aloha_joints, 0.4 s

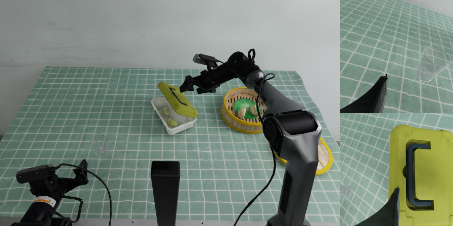R joints 12 118 -104 38 58 -22, 473 -78 177, 28 60 -75, 42 -78 -47, 85. L joints 1 0 -1 3 27 -18, 171 307 130, 92 3 -39, 12 -97 22, 100. Camera -128 -4 739, 65 1 -76, 1 -100 1
[0.009, 0.001, -0.013, 0.061, 0.466, -0.310, 1.00, 0.211, 2.052, -1.820, 0.662, 1.021, -0.378, 0.85]

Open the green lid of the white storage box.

[0.009, 0.001, -0.013, 0.061, 0.466, -0.310, 1.00, 0.553, 1.890, -1.710, -0.061, 0.886, 0.030, 0.71]
